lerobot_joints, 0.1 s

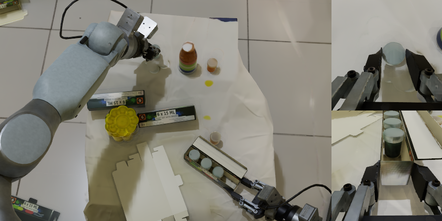R joints -10 16 -69 96 59 29 -19, 433 -180 -26, 52 79 -33, 83 -55 -1, 36. L joints -33 -81 98 -35 -109 32 17, 807 55 41, 48 -33 -81, -57 -82 0, 30. Camera 125 -22 1113, 41 3 -91, 7 -100 0
{"right_j1.pos": -9.7, "right_j2.pos": 16.4, "right_j3.pos": -68.8, "right_j4.pos": 95.5, "right_j5.pos": 59.1, "right_j6.pos": 28.8, "right_j7.pos": -18.8, "right_grip.pos": 39, "left_j1.pos": -33.0, "left_j2.pos": -80.7, "left_j3.pos": 97.5, "left_j4.pos": -34.6, "left_j5.pos": -108.6, "left_j6.pos": 32.0, "left_j7.pos": 16.8, "left_grip.pos": 32}

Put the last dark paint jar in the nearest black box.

{"right_j1.pos": -9.7, "right_j2.pos": 16.4, "right_j3.pos": -68.8, "right_j4.pos": 95.5, "right_j5.pos": 59.1, "right_j6.pos": 28.8, "right_j7.pos": -18.8, "right_grip.pos": 35, "left_j1.pos": -34.3, "left_j2.pos": -80.2, "left_j3.pos": 97.3, "left_j4.pos": -35.7, "left_j5.pos": -108.7, "left_j6.pos": 32.9, "left_j7.pos": 16.6, "left_grip.pos": 16}
